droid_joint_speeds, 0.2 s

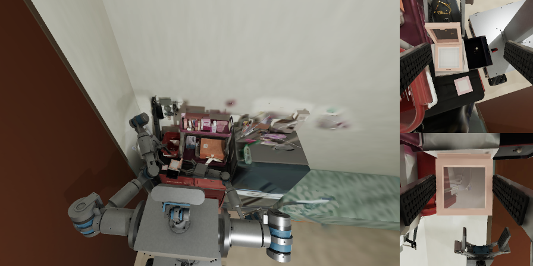R joints 121 -89 -114 -54 95 55 88, 487 106 70, 27 94 -19, -96 28 0, 69. L joints 16 114 43 64 -151 132 117, 462 189 176, -15 -49 -86, -96 28 0, 87. Camera -123 -63 1204, 64 3 -77, 8 -100 3

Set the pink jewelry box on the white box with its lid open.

[0.00, 0.00, 0.00, 0.00, -0.01, 0.00, 0.00, 0.12, 0.00, 0.00, 0.00, 0.00, 0.00, 0.00, 0.00, 0.05]
